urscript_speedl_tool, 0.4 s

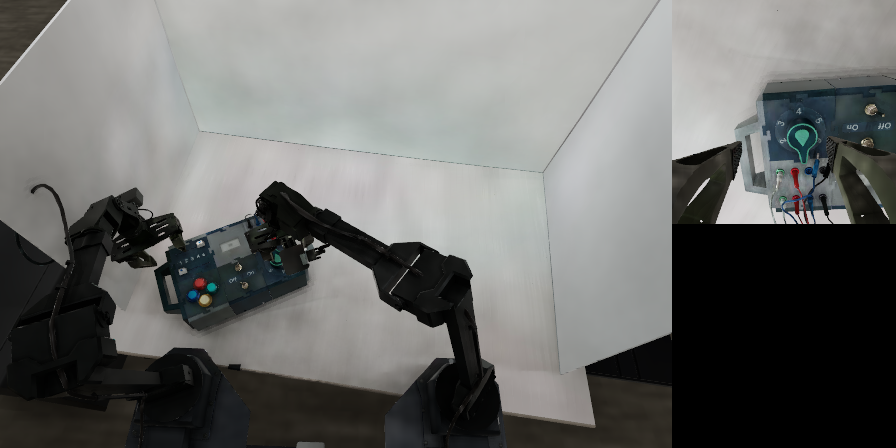R -107 789 392, 0 100 0, -93 0 -36, 67. L -383 801 387, 14 99 6, -89 15 -42, 67. Camera 995, 0 86 51, 100 -1 0

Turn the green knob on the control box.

speedl(in_tool([0.016, -0.007, -0.004, 0.00, 0.00, 0.00]), a=5) # right
rq_move(0) # right
speedl(in_tool([0.015, 0.003, -0.006, 0.00, 0.00, 0.00]), a=5) # left
rq_move(1) # left
